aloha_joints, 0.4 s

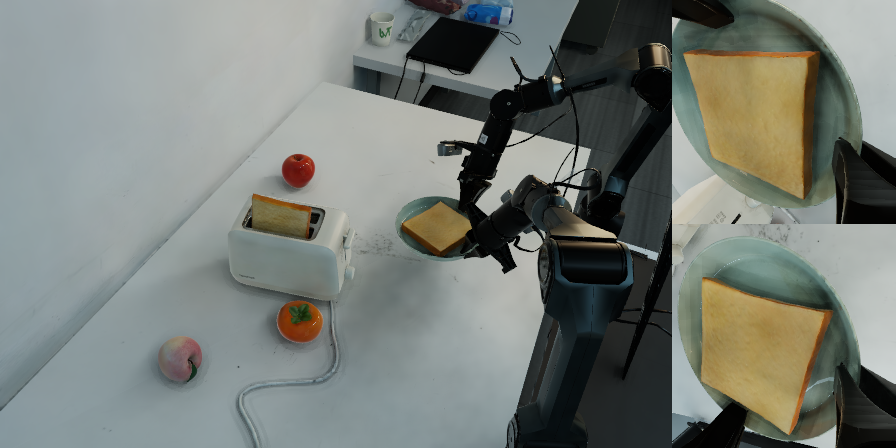R joints 8 83 -47 32 51 4, 254 -171 112, 10 43 -90, -26 -86 -44, 5. L joints -69 100 -69 27 48 33, 207 -41 114, 41 -14 -90, -78 46 -42, 5. Camera 103 773 935, 31 -65 -69, -90 -44 1
[-1.197, 1.750, -1.205, 0.475, 0.840, 0.572, 0.05, 0.140, 1.442, -0.814, 0.559, 0.897, 0.068, 0.05]

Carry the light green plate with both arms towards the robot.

[-1.383, 1.554, -0.909, 0.573, 0.847, 0.276, 0.00, 0.462, 1.308, -0.668, 0.520, 0.747, 0.332, 0.00]
